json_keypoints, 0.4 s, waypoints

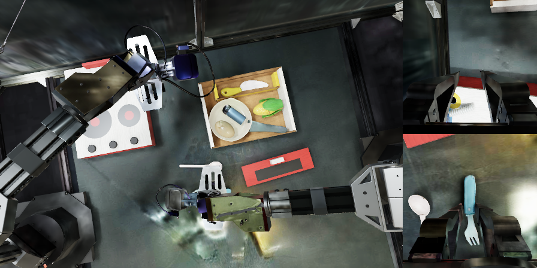R 23 36 14, 0 -3 -100, -99 16 0, 15. L 335 126 122, 24 -15 -96, -97 -1 -24, 28. Camera 131 54 767, 7 -2 -100, -19 -98 0
{"right": {"points": [23.6, 39.9, 133.8, 40.3, 33.6, 13.9, 6.2, 39.2, 13.8]}, "left": {"points": [305.9, 145.0, 236.8, 311.5, 126.2, 116.0, 358.4, 126.8, 127.7]}}

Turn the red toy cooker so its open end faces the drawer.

{"right": {"points": [26.9, 40.4, 151.4, 36.4, 37.9, 31.4, 16.6, 41.2, 31.5]}, "left": {"points": [323.8, 195.2, 239.8, 335.6, 182.3, 118.7, 381.9, 182.7, 132.8]}}
